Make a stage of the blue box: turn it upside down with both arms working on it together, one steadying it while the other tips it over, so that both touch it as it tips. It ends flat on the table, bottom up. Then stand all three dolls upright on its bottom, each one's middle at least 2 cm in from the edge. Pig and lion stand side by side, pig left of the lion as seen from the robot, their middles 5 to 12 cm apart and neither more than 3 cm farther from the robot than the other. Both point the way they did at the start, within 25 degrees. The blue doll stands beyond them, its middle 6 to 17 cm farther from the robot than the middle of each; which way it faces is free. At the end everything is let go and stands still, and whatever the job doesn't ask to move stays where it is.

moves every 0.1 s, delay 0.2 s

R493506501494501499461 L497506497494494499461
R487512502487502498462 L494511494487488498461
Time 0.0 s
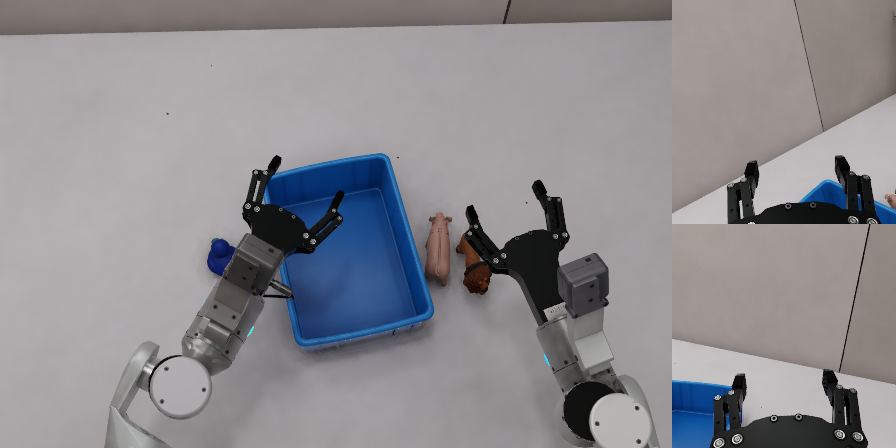C565 R542719361466490594594489533073e581733225 L490718367548491588587519455072e420735237

R481510502485502498474 L495511490486487498474
R481509502485503497492 L494510490486487497492
R480510502486503497500 L494511491486486497500
R480510503486502498500 L495511491486486497500
R481510503485502498500 L495511491486487497500
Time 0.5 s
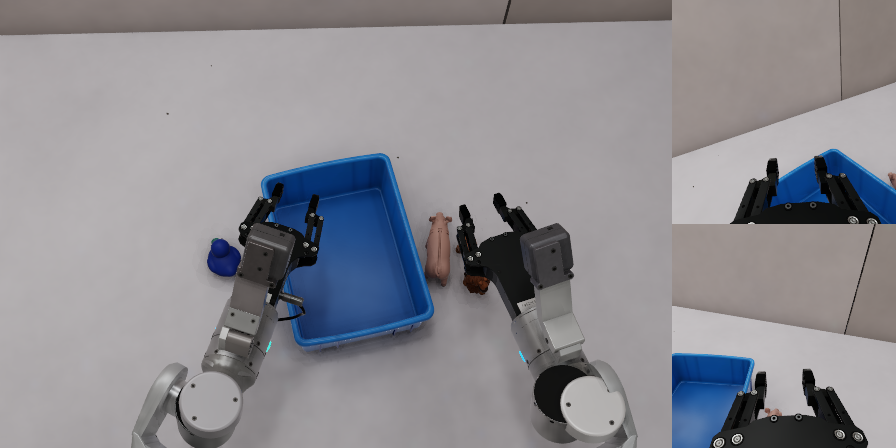C565 R536727362471516595595493530035e577734229 L485725364527512596596509472035e428738233

R481510503485503498500 L495511491485487497500
R480511503485503498500 L495510492485486497500
R480511503485502498500 L495510492486486497500e530498509
R481511504485502498500 L495510493486486497500e527496512
R481511504485503497500 L495510493486487498500
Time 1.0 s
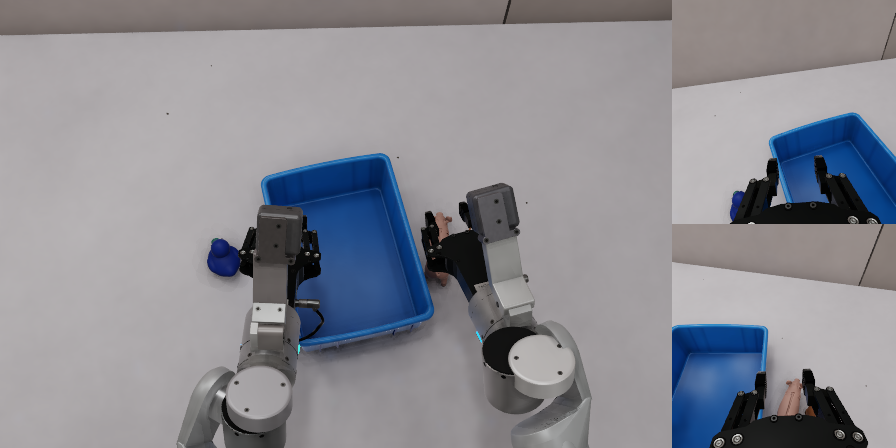C565 R527735363478544587596497526034e566734241 L481732359503538592600501497035e445739231

R481510504485503498500e475490528 L496510493486487497500
R482509504486502498500e491486532 L495512492486486497500
R491504503493501498500 L497505497492492499500
R498499503 L500498502e497498509
L501499501
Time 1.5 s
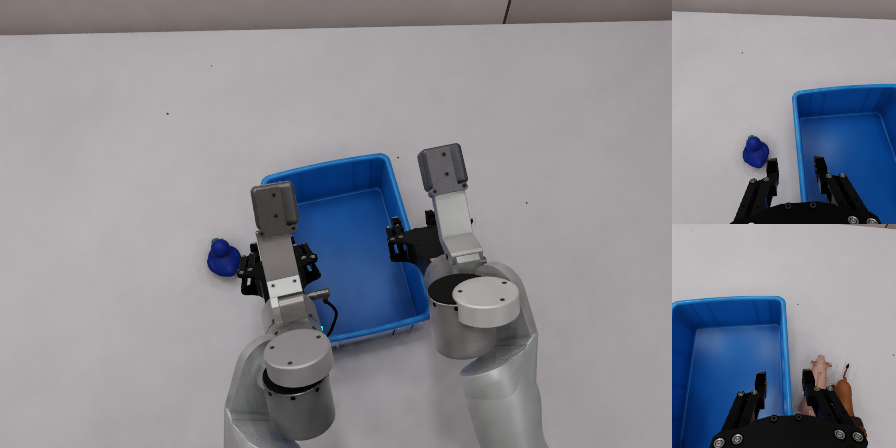C565 R518741365483566573598500522034e555731253 L478739355483561578598500521035e458736237

hold
hold
hold
R498506510497500499500 L498506513
R496513519494500498500 L496513525
R493519529491500498500 L491521537498500500500
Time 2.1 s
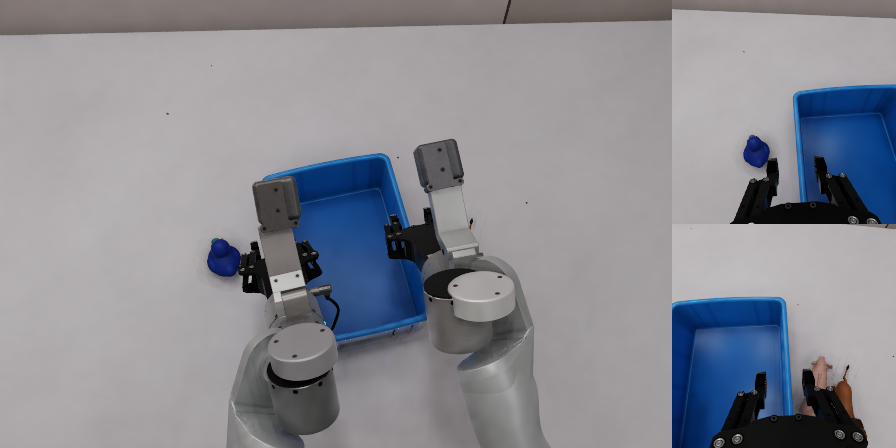C565 R518742366484567573598500522034e555729256 L478739356483561577598500522035e457735241

R492523535490500498500e499469543 L490525544e476487539
R494520531492500498490e503469539 L489523543498500500500e474484539
R501517525494500496490 L488520540
R499517514496500498493 L494519526499500501489
R498517508 L495520514499499501489
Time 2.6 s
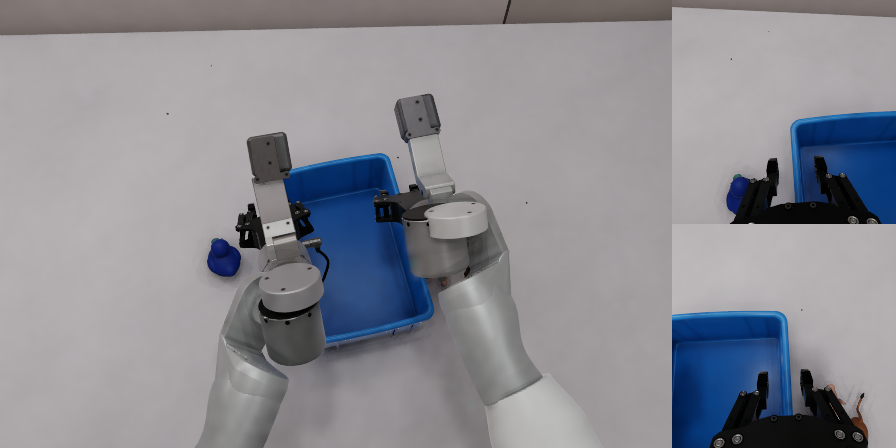C565 R516752380486577562598501522028e554718271 L475750375484563576598500521035e449731254

R498518504e508493506 L498521507499500500493e487495509
R499518502e509494506 L498520505e485496508
R504510502501500498476 L496510503500500502483
R501504500500500499476 L500504501500500501483
R499501500500500500488 L501500500500500500490
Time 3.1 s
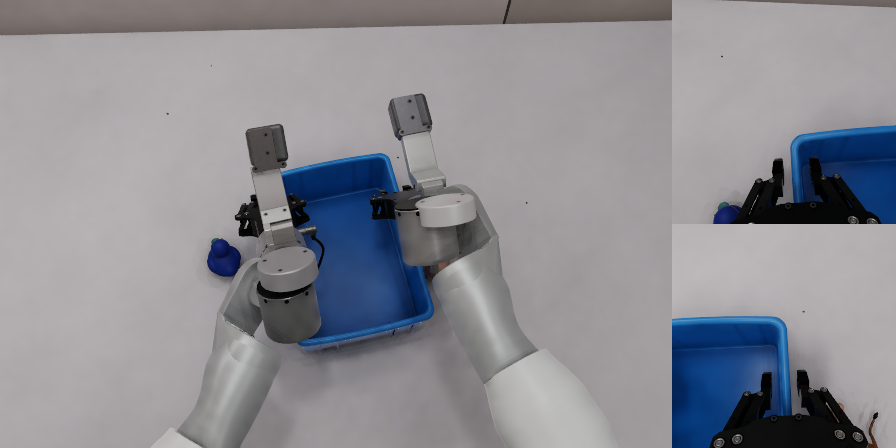C565 R515761383487579560598500521018e556713276 L474760382483564575598500521021e445727261

R499501500500500500493e504497502 Le495499502
R499501499500500500493e504498502 Le495499502
R500501499500499499493
R500501499
hold
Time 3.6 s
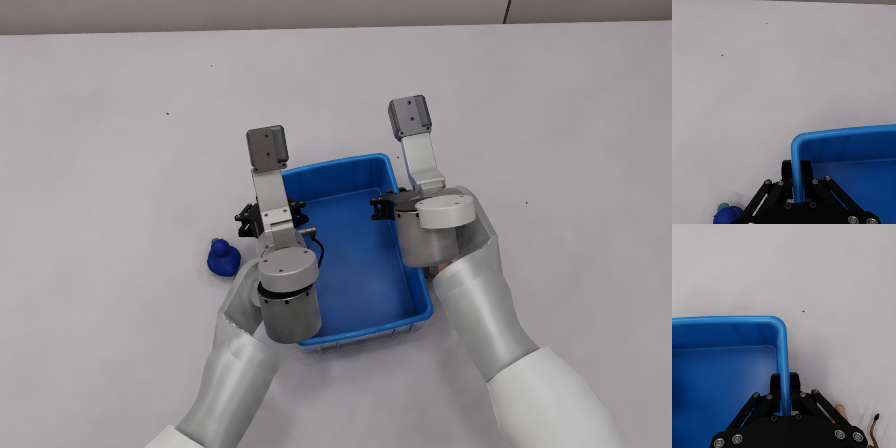C565 R515761384487579560598500521008e557713277 L474760382483564575598501522009e444727261

hold
R501496501503501501493 L500495504500501500500
R501491503506503502492 L500490507500503500500
R500484506511505503492 L500482512500505500500
R500479508515505504492 L499477516500505500500
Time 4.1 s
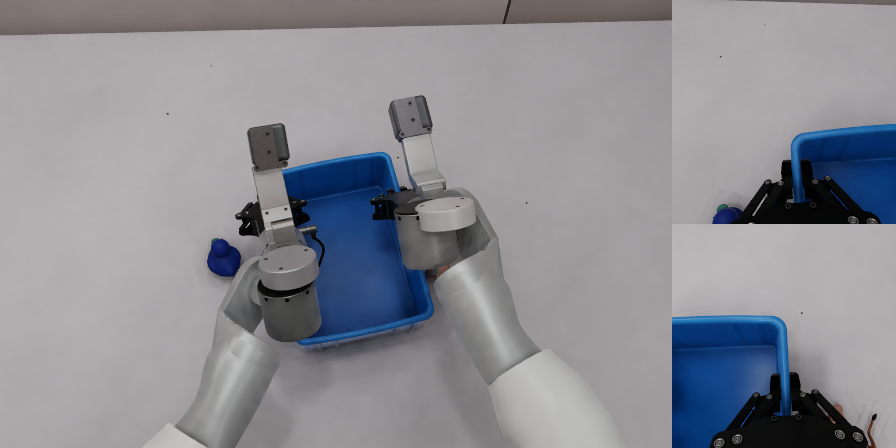C565 R516760384487577563598499520009e558713276 L474759382484564575598501520009e443726263

R500475508518506504492e513510489 L500473518500505499500e488484519
R500474507520506504493e513509489 L500472518500506499500e487481520
R498473507521505503493 L497470518500506501500
R499475506520505503493 L498471516499505501500
R498477506519504502493 L498472515498504500500
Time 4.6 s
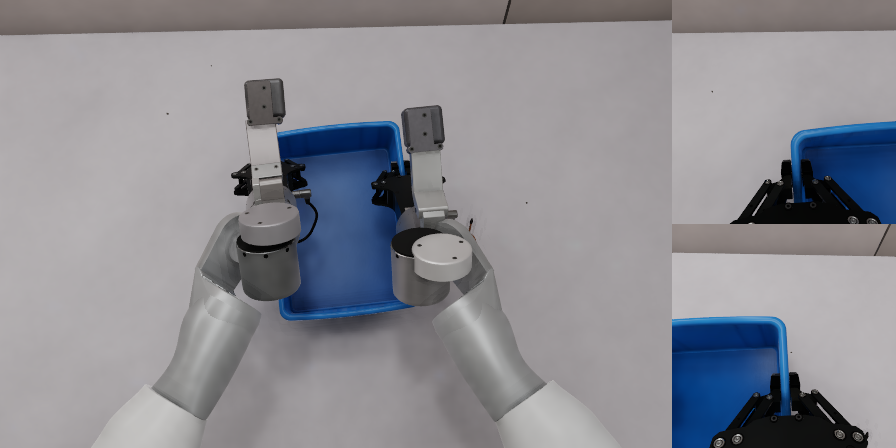C565 R516748388492553584600500510008e561719270 L475747390493565576600500510009e440719270

R498478505520503502493 L498474514498504500500
R497480505520503502493 L496475513498503500500
R497483505519503502493 L496477511497503499500
R496484505520502501493 L495478509497502500500e493476515
R496485505520502501493 L495480508497501500500e493476514
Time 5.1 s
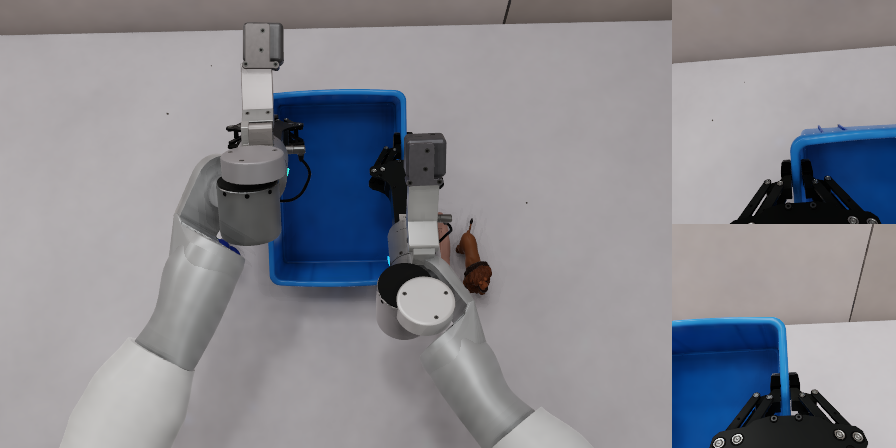C565 R516736392498518598600500502008e561722267 L476735397499568573600500501010e439710278

R495489504519501501493e491494508 L494483507497501501500
R495490504518500501493e488492511 L494485506496501500500
R496492504514500499493 L495488504497500500500
R496495504511500500493 L495491503498499500500
R498497502506500500514 L496495502499499500490e493489505
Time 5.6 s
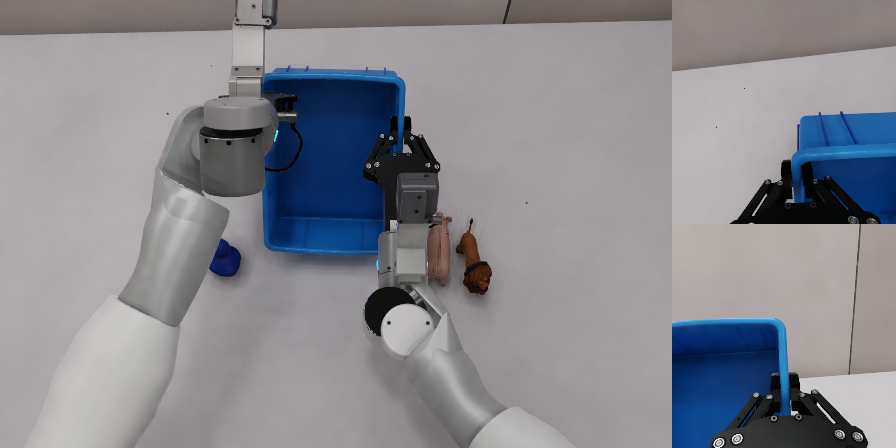C565 R515729394501483599600500499008e556720269 L475727399501573568600500498010e438700284

R499499501 L497497502500499500490e491491503
R498498501500499500496 L496498502501499501491
R499498501500500500490 L497499501
R500497501501500501495 L497499501
R499497500
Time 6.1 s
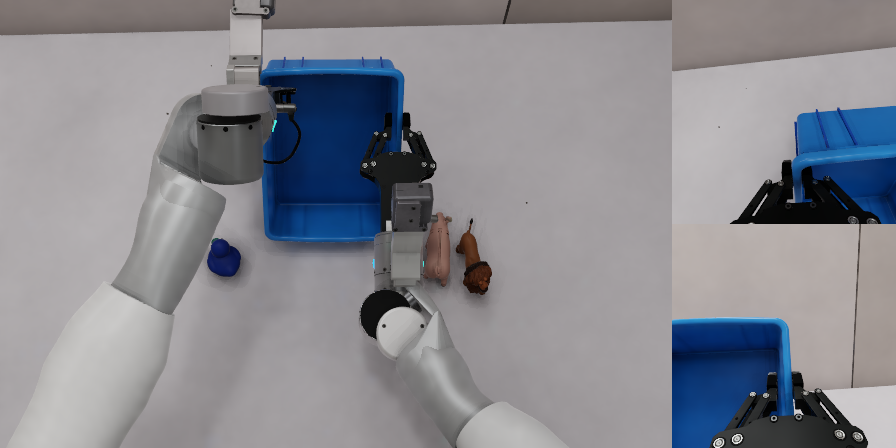C565 R515729394501476597600499499011e553719270 L474725400501574567600500498008e437697285

R499498500
hold
hold
hold
hold
hold
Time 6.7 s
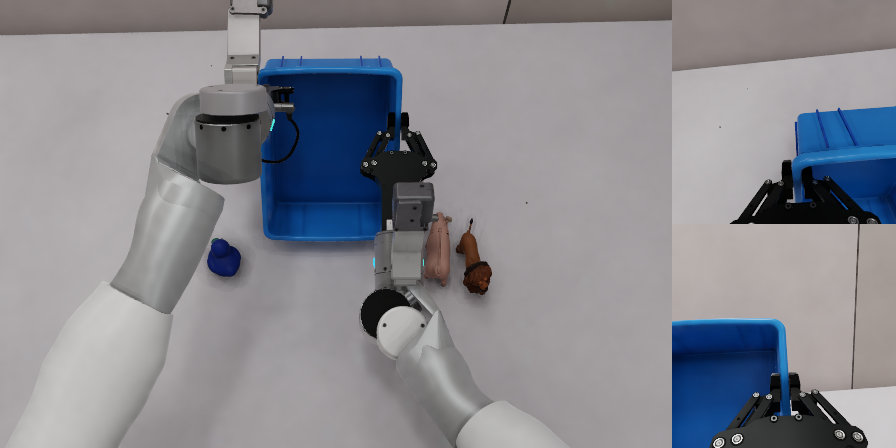C565 R515729394501476597600500499008e553719270 L474725400501574567600500499008e436697285

R500499499498500500500 L500498498504500500492
R500499498497500500500 L500497496507500501492
R501501496495500499500 L501498492512501501492
R502503494493500499500 L502498490517501500492
R502502492492501500500 L503499486520501500492
R503502492491501500500 L503499484521501501492
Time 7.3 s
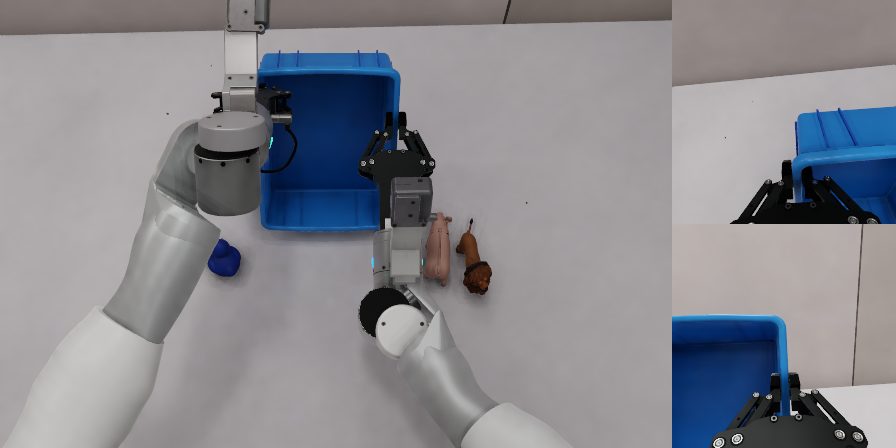C565 R514728394501480598600500499008e555720269 L473723399500563578600501499008e431704281

R502500491491500500500e518499499 L503499483521501501492
R502499491491500500500e518498500 L503498482521501501492
R501498491492500498500 L502500482522501501492
R502500490492500499500 L502503482521501500492
R502506490491500500500 L503511481520501500492
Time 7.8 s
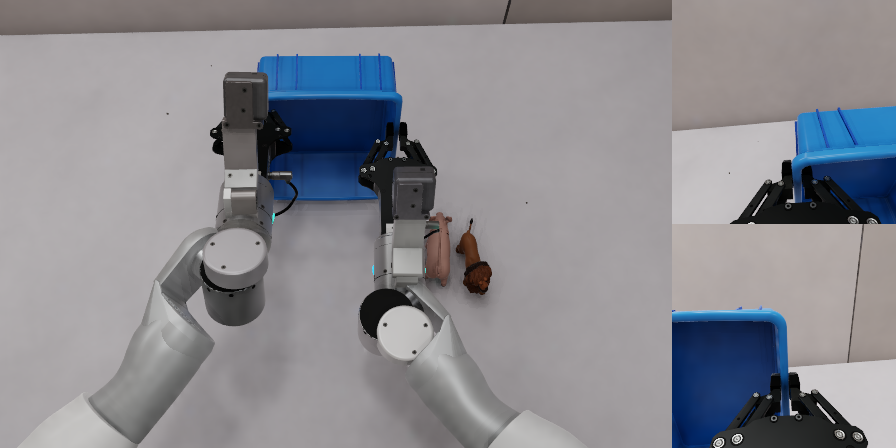C565 R514727390501496600600500499008e562721268 L473719392500526597600501499008e420717268

R503510490491500500500 L503515481521501501492
R502514490491500499500 L502520482521500501492
R502516489491500499500 L502523482520500501492
R503514486492500500508 L502522481506500501507
R503511482494500500508 L502519481493500500500
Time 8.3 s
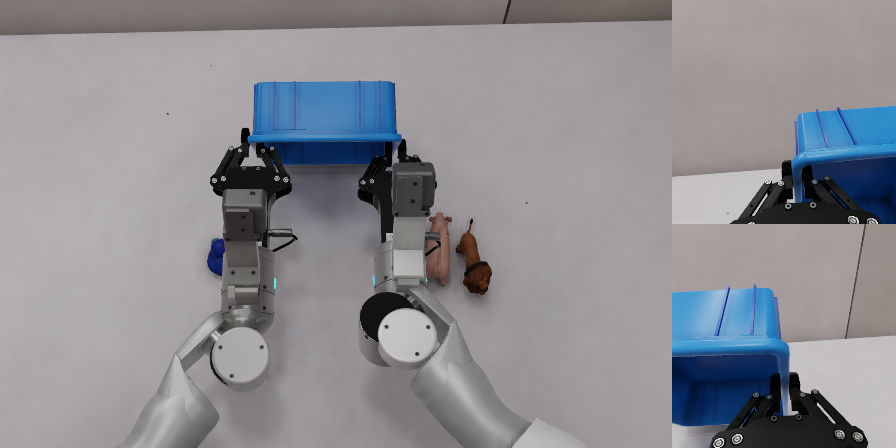C565 R514731385501511599600500499008e565722265 L473721383501483599600500499008e417724258

R502507473496500499511 L502510483492501500500
R502507464497500499507 L501509486494500500500
R507507457494500499500 L500509489495500500500
R513507453492500499500 L501509490495500500500
R529504463489500500500 L500510489494500500500
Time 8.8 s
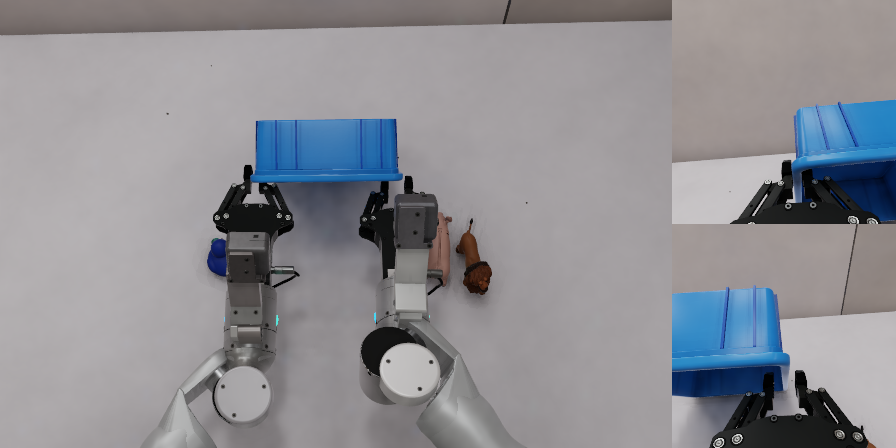C565 R514735372501519598600500499021e570725259 L473728375501488599600501499009e414726253

R542504473484499500500 L501511488494500500500
R544503481485500499539 L500514485493500500500
R536506482486499498539 L500516483493500500500
R529513483484498498526 L500520480492500500508
R527516485485498498508 L501524479491500500500
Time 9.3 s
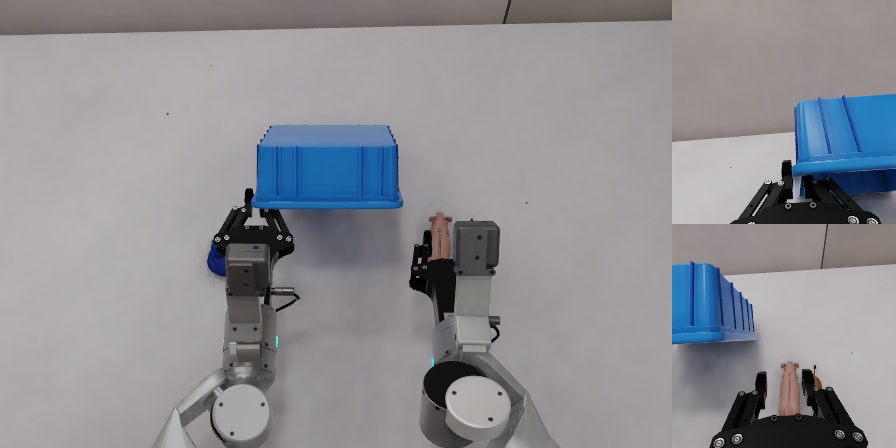C565 R529738356500542591600501500043e583726249 L473732369501498600600500499009e411727249

R523516486486497499500 L501526479491500500514
R522516486486497498500 L501527480491500500507
R515507493493499498500e501502494 L503534478489500500515
R506501498e497504495 L504540477488500500510
R500501497 L503540476488501501507
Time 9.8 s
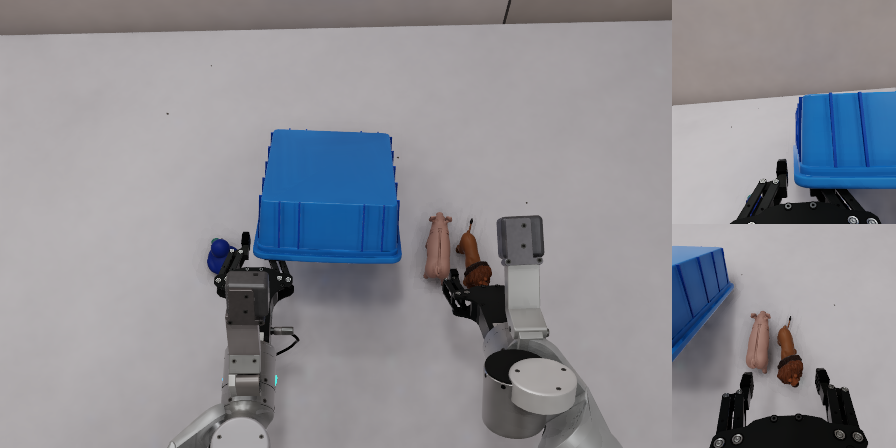C565 R540746349497564577600500504060e590724245 L473744359501513599600500499019e408728243

R501501498 L502536476488500501500e501506483
L501532478487500500500e502505485
L501530480487500499500
L500522484489500500500
L500520485490500500500
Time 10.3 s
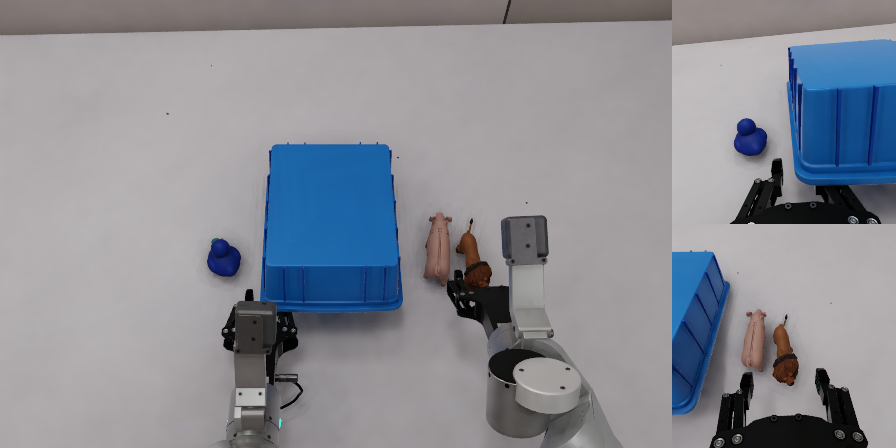C565 R540746349497564577600500504060e589725244 L474762348501535594600500498026e408730237

L500514487492500500500
L499511488493500500500
L500506489496500500500
L500502488
L500502485
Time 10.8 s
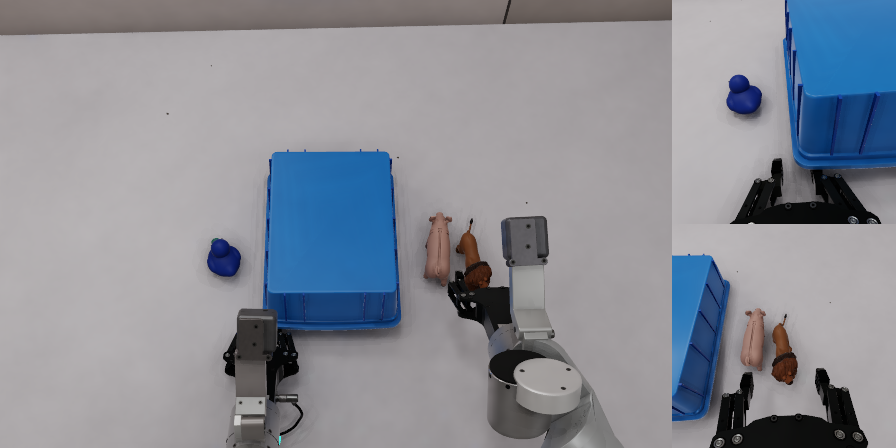C565 R540746348497564577600500504060e589725244 L474770341501548587600500498026e407730234

L500502483
L501500482
L501499482
L501500489
L501502495
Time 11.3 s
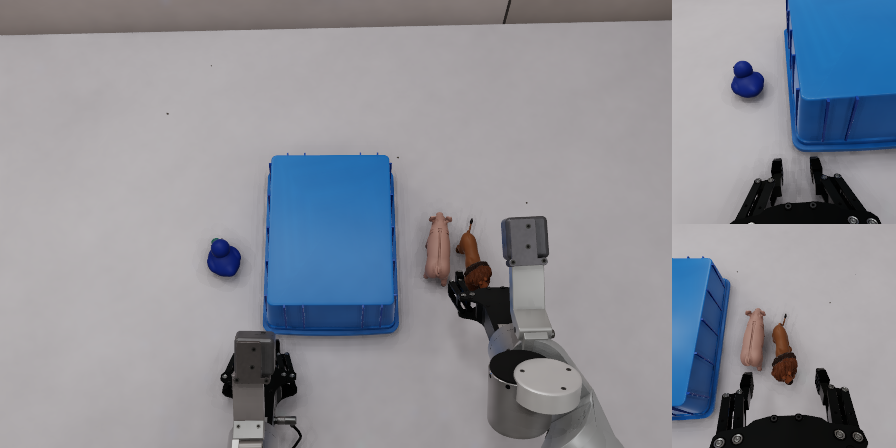C565 R541746348497564577600500504060e589725244 L473770334501549587600500499026e405730231

L500502498
L500502498
L500501499
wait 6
R500508505 L490490502500500500539
R500517511 L479480504500500500539
R500524515 L469471514499505501527
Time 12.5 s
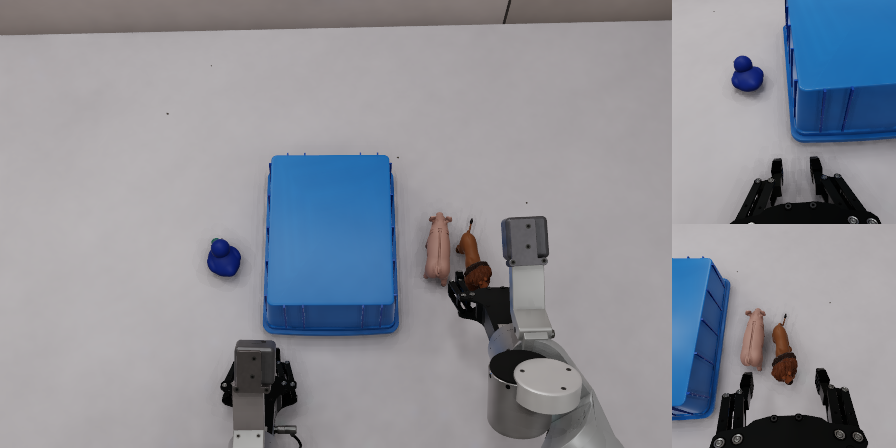C565 R541747349497564577600500504060e589725244 L473769332501550587600500498033e403728230

R499526516 L466467522497510501509
R498522513 L471471533496516502500
R498518510 L481481539495522503500
R498515508 L482487541494523503500
R498514506 L481487542494523503500
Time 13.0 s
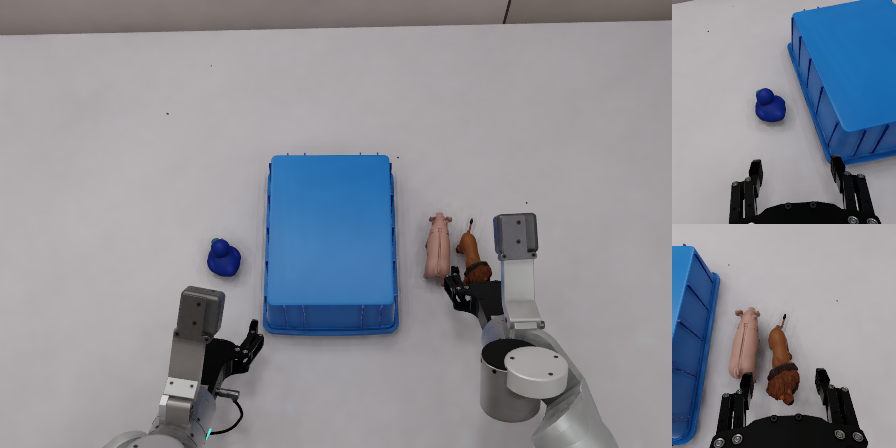C565 R541758355497564577600499504060e588724246 L462759341519556580597501477065e389716234

R498507504500500501460 L482488539494520503500
R499502502500500501460 L483490536495518503500
R499499501500500500468 L490493522498510502500
R499499501500500500482 L494496510
R499499501500500500482
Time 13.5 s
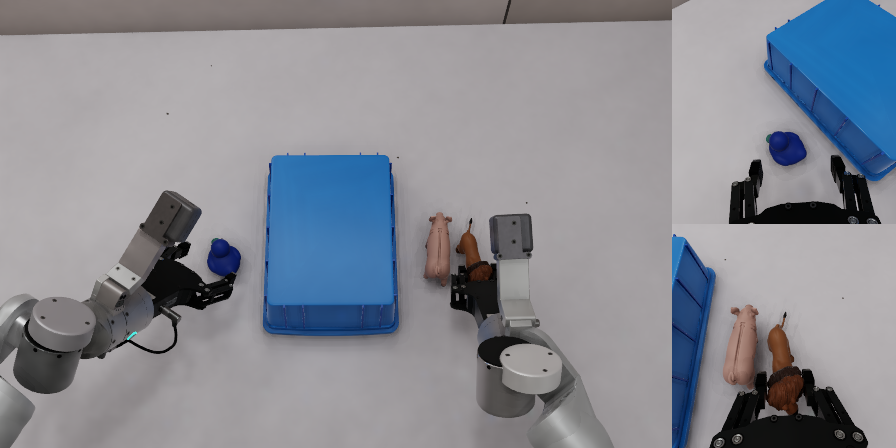C565 R541763357497564576600500504034e587724247 L457755358544566561581500442065e385704248

R498499501500500501482
R498500501
hold
hold
hold
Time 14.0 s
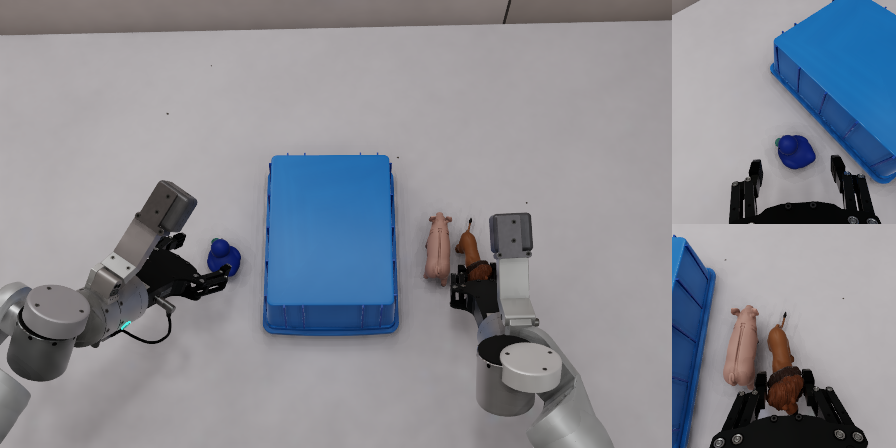C565 R541762357497565576600500504034e587724248 L456754359544566561581501441065e386703249

hold
R500487500 L503508504
R500474500 L506517508
R500458501 L510524510
R500451501 L510526512
R487453500 L508523510
R476458498 L505518508
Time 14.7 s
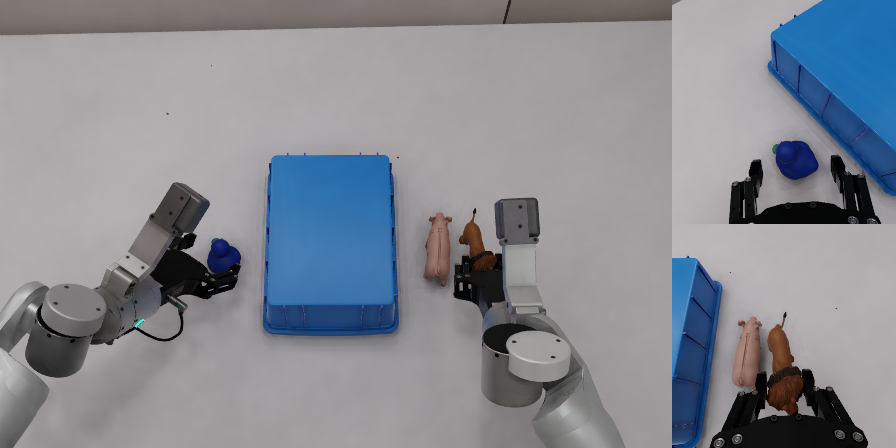C565 R541751357497566575600500504034e586724250 L459762362544566561581501441065e389706252

R456478494 L503515506
R445493492 L503514505
R440503489 L502508503500499500460
R444502490 L501502501500499500460
R456502492 L500500500500500500471
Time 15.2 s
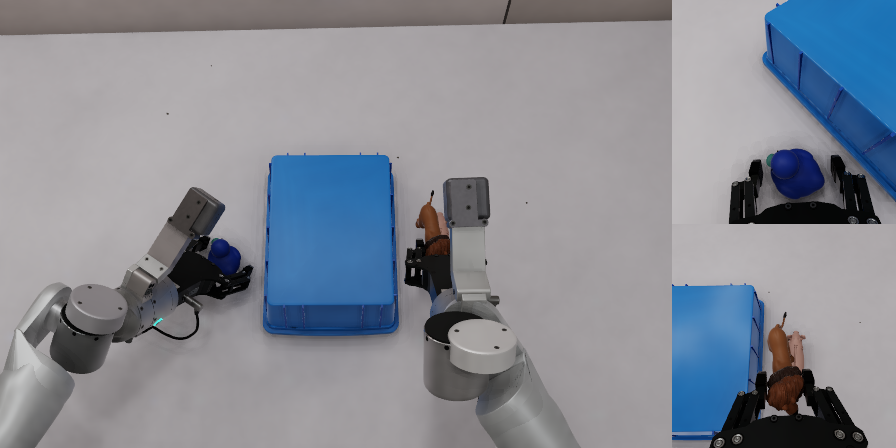C565 R522739355497565576600500504034e573726256 L461770366544566561581501441059e394710255

R466501494 L500499500500500499482
R484501498 L500499500500500499483
R495500499e493502498 L499499500500500500483
Re497502497 L499500500
hold
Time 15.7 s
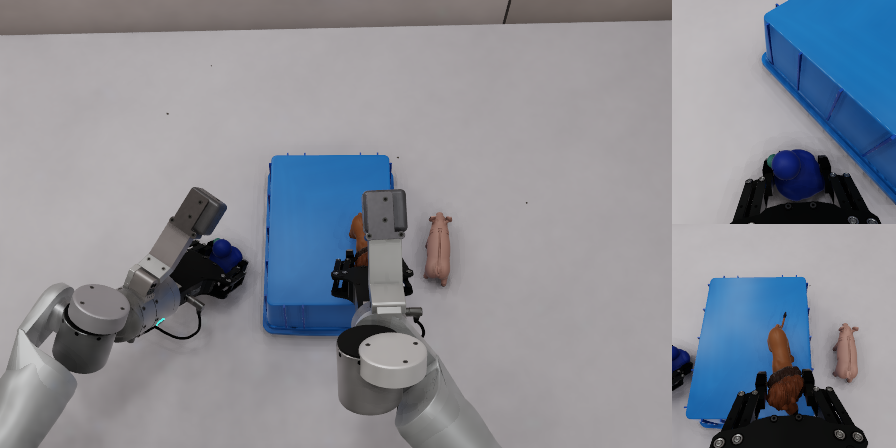C565 R505739352496564576600501504034e560728258 L462771366544566561581501441042e395710255

hold
hold
R500505500
R499508501
R500510501
R501510501
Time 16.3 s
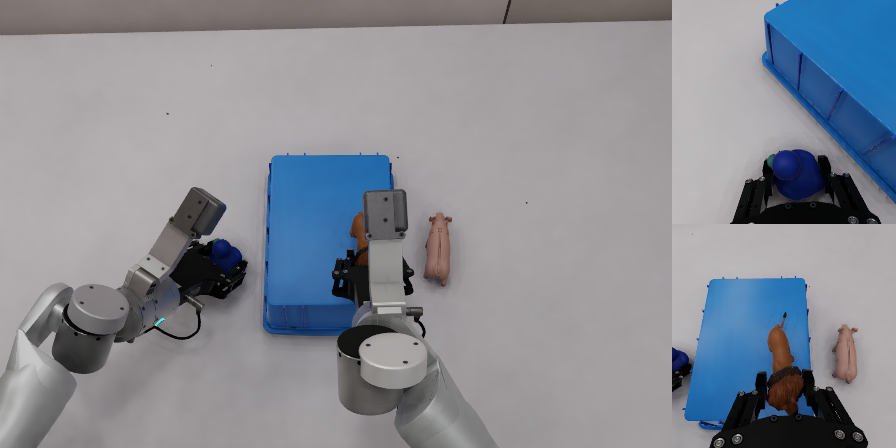C565 R505740352496564577600501504034e559728258 L462771366544566561581501441042e395710255

R502509500
R502508500
R501505500500500499523
R501503500500500499523
R501501500500500500518
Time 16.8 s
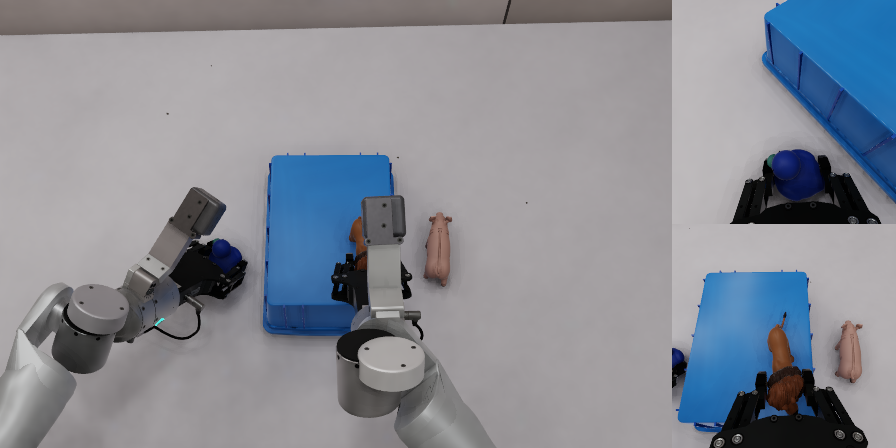C565 R505744353496564576600500504035e560728257 L462771366544566561581501441042e395710255

hold
hold
hold
hold
L500486500
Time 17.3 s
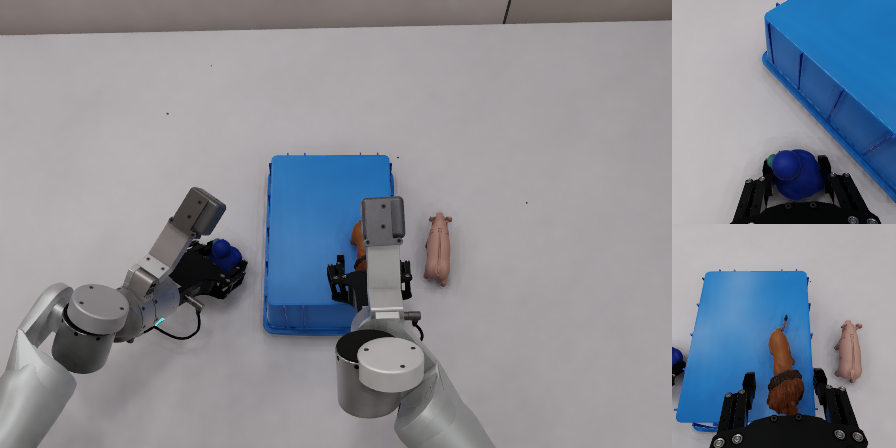C565 R505744353496564576600500505055e560728257 L462771366544566561581501441042e394709255

L500473500
R500487500503500500500e495502497 L501455503
R500473500505500500500e493502498 L501448502
R505467501505501502500 L514452511
R514466505505503503500 L527461519
R532487510502506506500 L544479527
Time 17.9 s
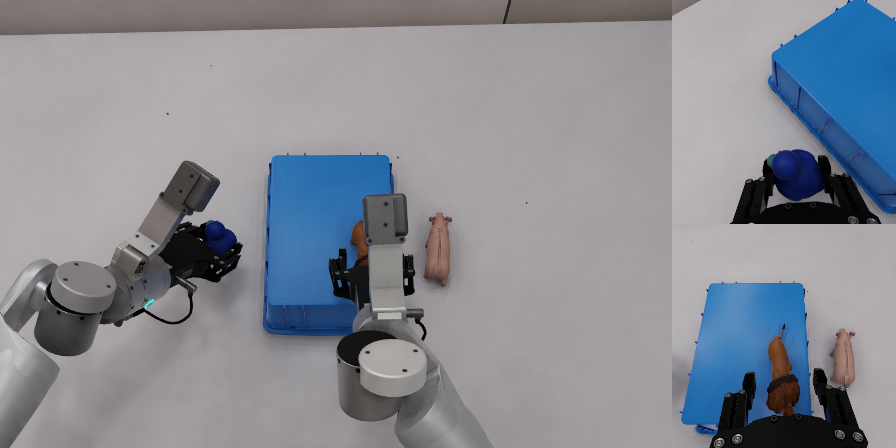C565 R506738353497561579600500504055e560729256 L462754366543567560581501442042e393706257

R545509514499507508500 L550493533
R546534513496507506500 L553502533
R536547510495506505500e515505484 L552502533
R527543506495505503500e507505486 L540500527
R520534503495504502500 L531500520
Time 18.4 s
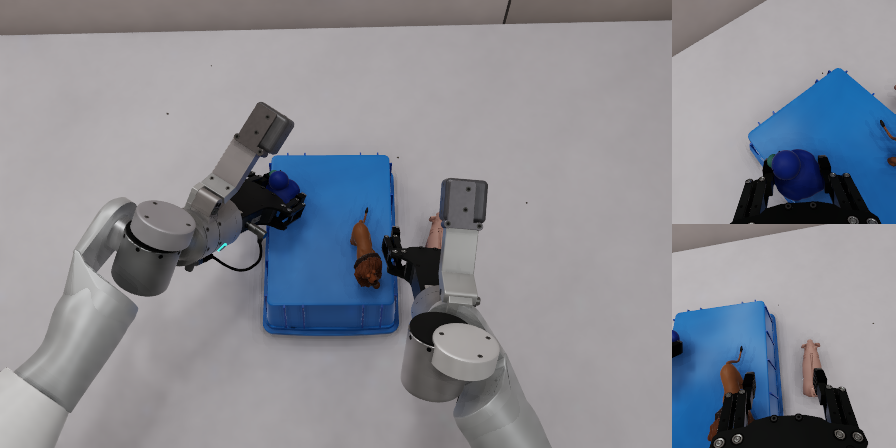C565 R522740358498560580599511495055e567729253 L484748380543567561581501441042e409706271

R511516502498502501500 L515500511
R505505500 L507499503
hold
hold
hold
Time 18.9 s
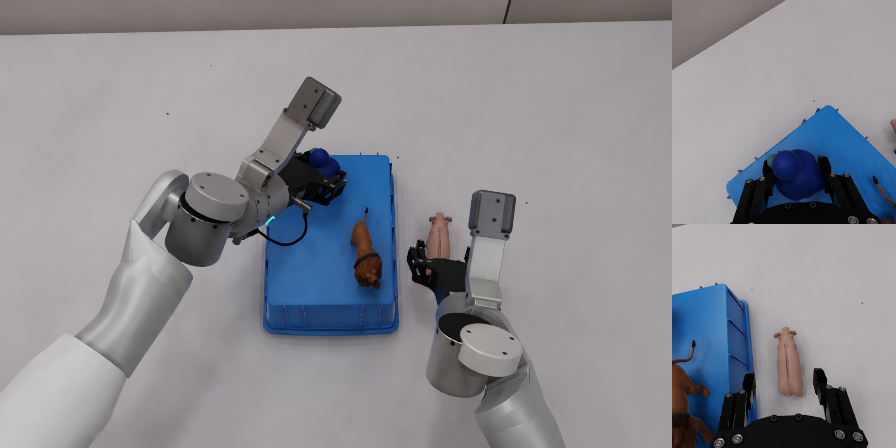C565 R529751359499564577599514490055e570730250 L494748386543567561581501441042e421704278

R500509506 L502504499
R500517511 L502508499
R500524514 L501510498
R500525515 L501510498
R500522512499501499500 L501509499
R499518509 L500509499
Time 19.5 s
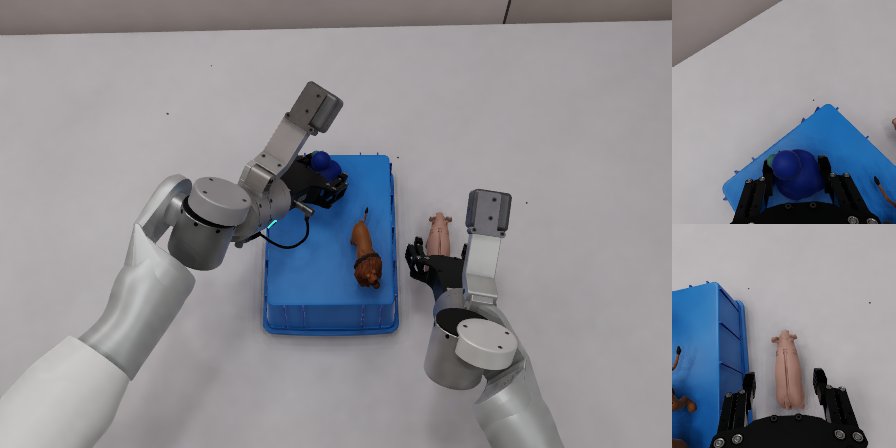C565 R529758363499563577598514490055e570730251 L495750386544566561581501441042e421705278

R497514508 L500505499499500500525
R499514506 L500503499499500500525
R498507504500500500461 L501501499500500500519
R498502501500500500461 L500501499500500500505
R498499501501500500474
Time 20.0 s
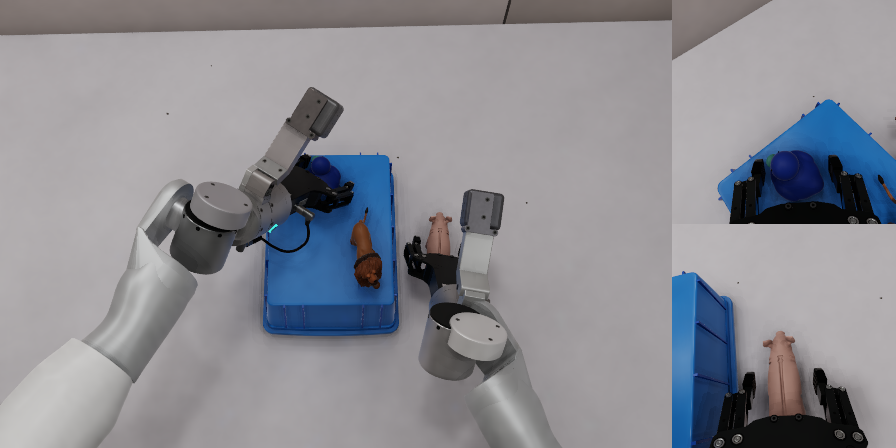C565 R530767367500564577598514488049e568729254 L495752386544566561581501441063e422706278

R499499500500500500487
R499500500500499500487
R499500500500499500487
hold
hold
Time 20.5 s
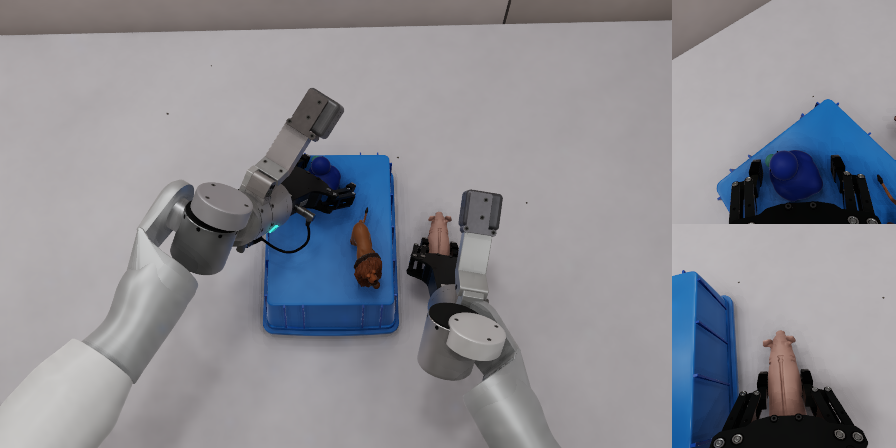C565 R529767368500564577598514489031e568729254 L495753386544566561581501441065e421706277

R500486500 L500485500502500498500
R500472500 L500471501505500497500
R499453503 L488466493506499496500
R499444504 L478469484506499496500
R497436506 L461481473505498497500
R498434506 L453488464504497497500
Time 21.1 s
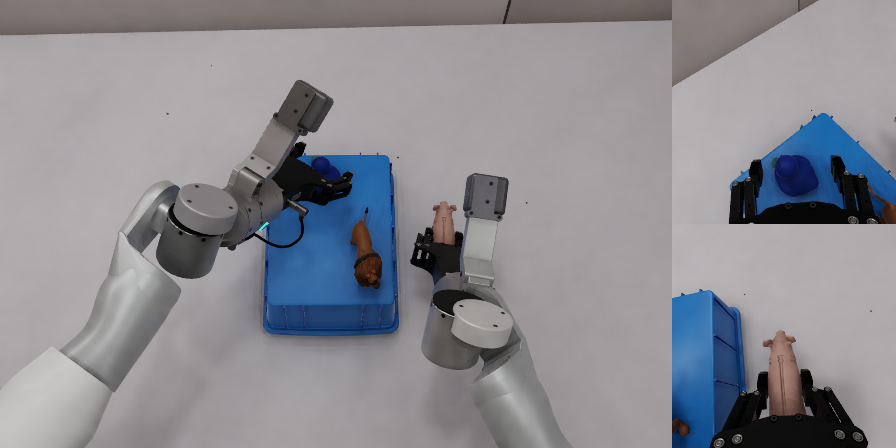C565 R530755367500565576599512489031e567728256 L492742384546560565581501442065e414706274

R481446504 L448492461503497498507
R463460501 L449490460502497499507
R446480496 L449490462501497500505
R441493495 L450491463501497500500
R439500493e470489511 L460493470e473484461
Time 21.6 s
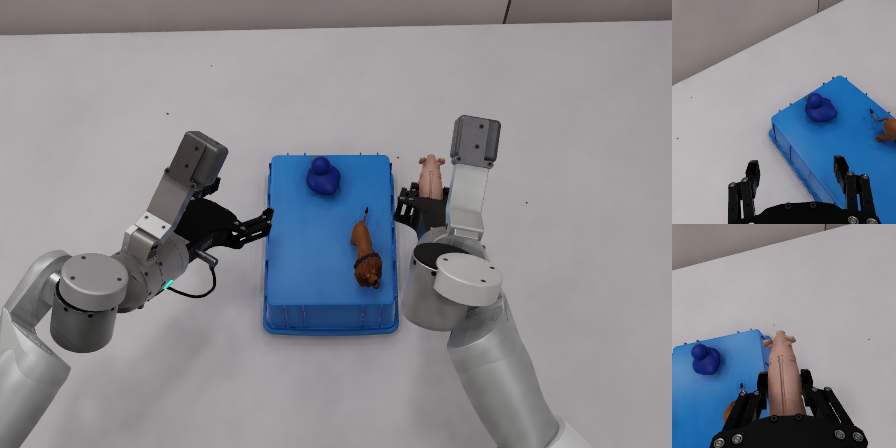C565 R520730368501564577598513488031e557724264 L467735367545554571584500446071e391706254

R440499493e472486512 L469496477500498501500e481486470
R443501493 L485498488
R444504491 L495500496
R464519487
R484529486
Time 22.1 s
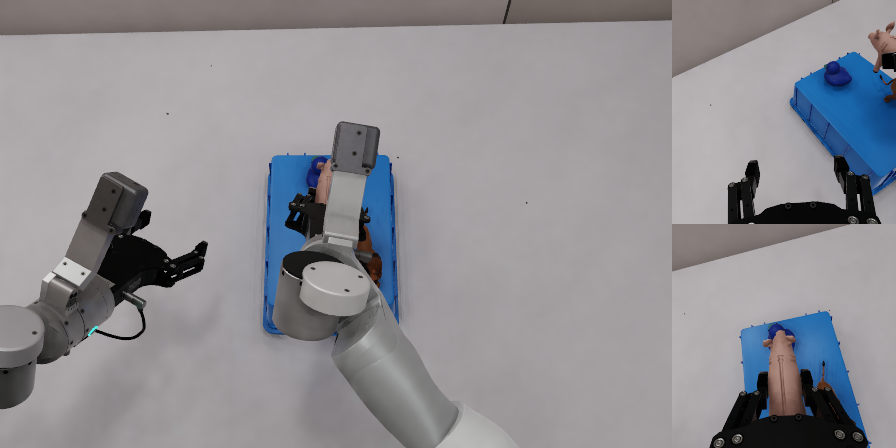C565 R490730366500564577598515488031e542719269 L451732356543554572586501449071e379699239

R495536484e511508494
R499534484e514507496
R502518493
R500506497
hold
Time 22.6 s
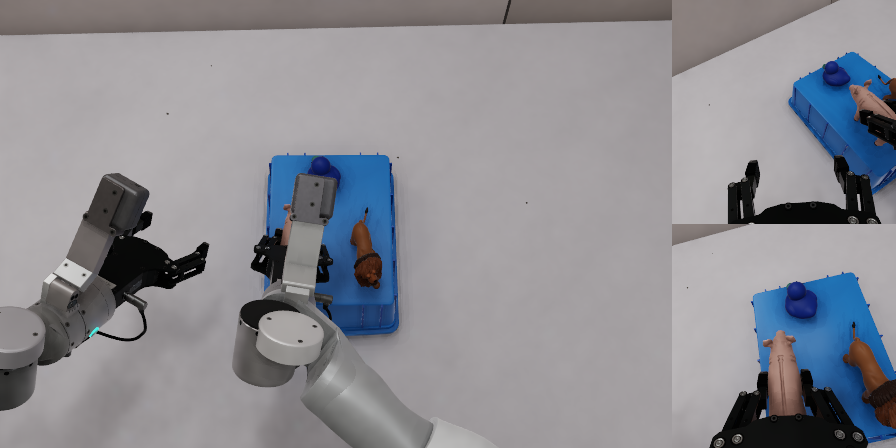C565 R483743359500564577598514489031e543720269 L451732356543554572586501449071e379700239

hold
R500504501
R501508503
R501510502
R501509501
R500508500e506496506
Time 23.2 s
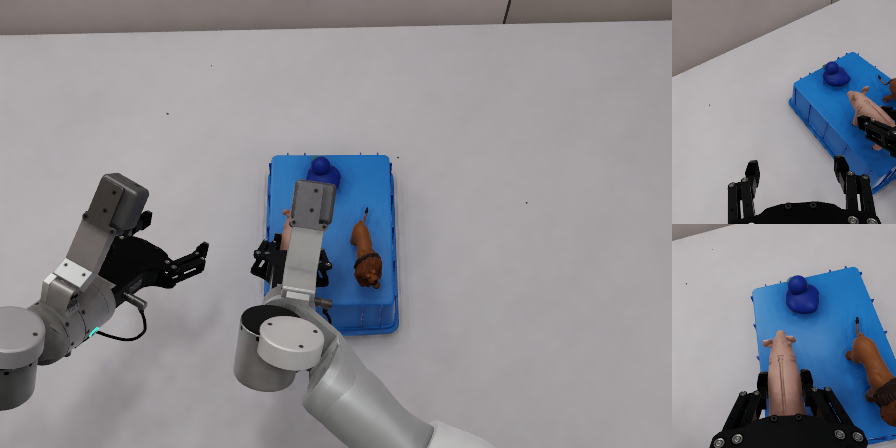C565 R483745359499563577598514489031e544720268 L451732356543554573586501449071e379699239

R501508500e507495507
R502503502501500499526
R500501501500500500526
R500500500500500500519
R500500500500500500505
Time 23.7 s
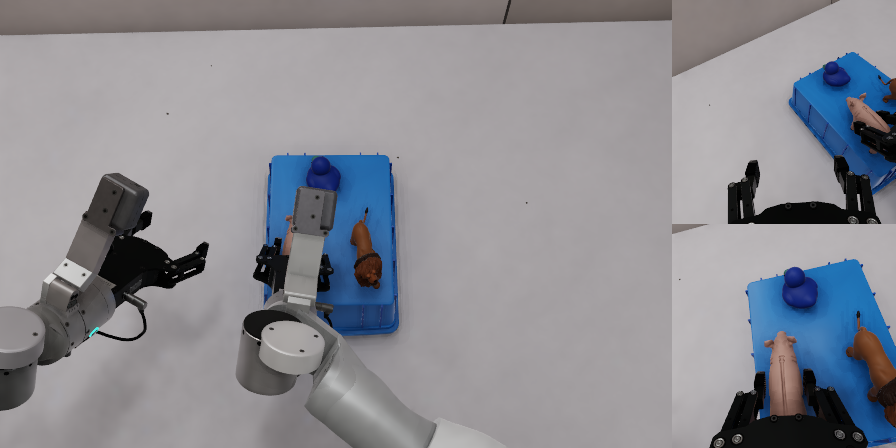C565 R483749359500564577598514489044e546719270 L451732356543554573586501449071e379699239

Re502497504
Re502497504
hold
hold
hold
